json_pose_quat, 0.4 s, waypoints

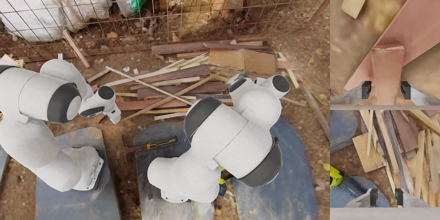R 372 -556 180, 0 -1 -100, 99 -17 0, 31. L 273 201 31, -14 28 -95, -63 -77 -14, 51. Camera 80 -170 1098, 22 3 -97, 12 -99 0
{"right": {"position": [0.372, -0.556, 0.180], "rotation": [0.001, 0.766, 0.643, -0.003], "gripper": 0.031}, "left": {"position": [0.273, 0.201, 0.031], "rotation": [0.113, -0.933, 0.322, 0.114], "gripper": 0.051}}

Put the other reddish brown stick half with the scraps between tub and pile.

{"right": {"gripper": 0.032}, "left": {"position": [0.273, 0.201, 0.030], "gripper": 0.009}}
